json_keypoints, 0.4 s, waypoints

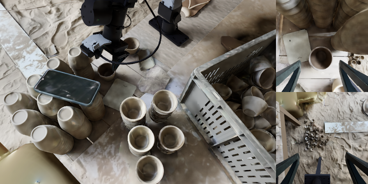R 280 -253 296, 50 1 -87, 2 -100 0, 98. L 350 225 81, 45 7 -89, 16 -99 0, 80. Camera 513 572 574, -30 -33 -89, -75 67 0
{"right": {"points": [220.8, -254.2, 399.8, 279.4, -194.0, 295.7, 281.3, -312.2, 295.6]}, "left": {"points": [296.0, 215.9, 188.2, 358.1, 175.3, 81.5, 341.8, 273.8, 81.2]}}

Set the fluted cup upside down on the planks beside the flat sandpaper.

{"left": {"points": [296.9, 213.7, 141.2, 358.9, 173.5, 34.4, 342.3, 271.7, 34.2]}}
